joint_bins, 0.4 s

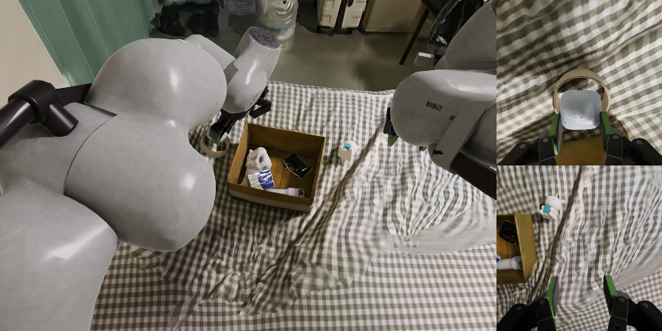R joints 0 -18 -10 -145 -6 138 11, 470 -345 278, 20 -6 -98, -27 -96 0, 58. L joints -30 40 9 -92 16 126 -87, 648 57 101, 6 32 -94, 82 -55 -13, 48. Camera 53 3 834, 55 -2 -83, -4 -100 0

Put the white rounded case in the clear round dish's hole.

128 128 128 128 128 128 128 167 129 135 129 128 128 135 128 23
